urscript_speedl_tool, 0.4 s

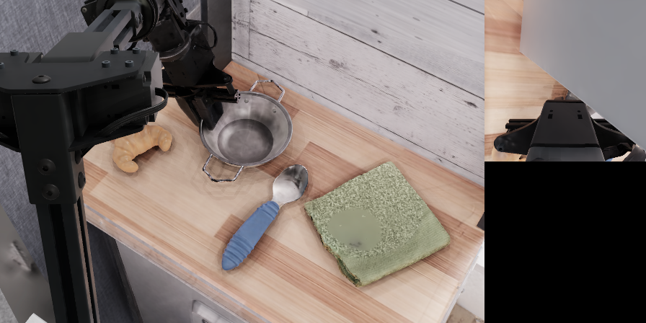R -36 571 438, 34 93 -17, 84 -37 -39, 5. Camera 599, 0 83 55, 100 0 0

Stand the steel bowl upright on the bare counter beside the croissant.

speedl(in_tool([0.001, 0.001, -0.001, 0.00, 0.00, 0.00]), a=5)
rq_move(255)
